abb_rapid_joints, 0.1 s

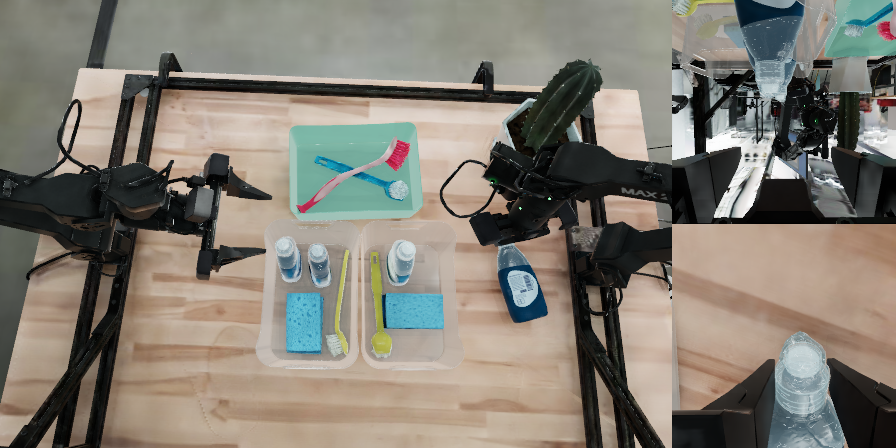R joints -25 73 39 -57 -14 46, 36 -280 59, -22 11 -97, 30 -94 -17, 26. L joints 0 48 25 5 0 1, -3 141 221, -1 -97 -26, 100 -2 0, 79. Camera -221 19 939, 30 1 -95, 5 -100 0
T_ROB_R: MoveAbsJ [-24.9,72.6,39.1,-57.2,-14.0,46.4], vmax, fine, tool0;
T_ROB_R: g_MoveTo 26.4;
T_ROB_L: MoveAbsJ [-0.5,47.7,25.4,4.6,0.2,0.6], vmax, fine, tool0;
T_ROB_L: g_MoveTo 79.2;

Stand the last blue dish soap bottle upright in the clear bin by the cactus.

T_ROB_R: MoveAbsJ [-20.6,60.6,39.4,-55.7,-15.8,43.3], vmax, fine, tool0;
T_ROB_R: g_MoveTo 0.0;
T_ROB_L: g_MoveTo 79.6;
